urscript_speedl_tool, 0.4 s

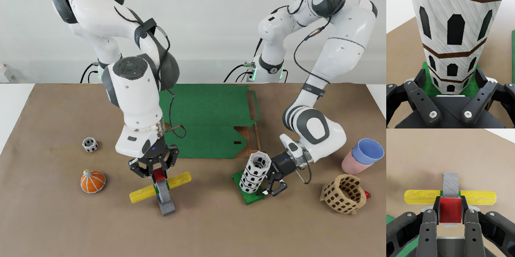R -82 678 316, 10 97 -24, -91 0 -41, 31. L 213 838 366, -83 43 -34, -39 -3 92, 87. Camera 878, 2 81 58, 100 -2 0

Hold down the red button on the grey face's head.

speedl(in_tool([0.004, 0.004, -0.059, 0.01, -0.01, -0.03]), a=5) # right
rq_move(255) # right
speedl(in_tool([0.000, 0.001, -0.002, 0.00, 0.00, 0.00]), a=5) # left
rq_move(2) # left
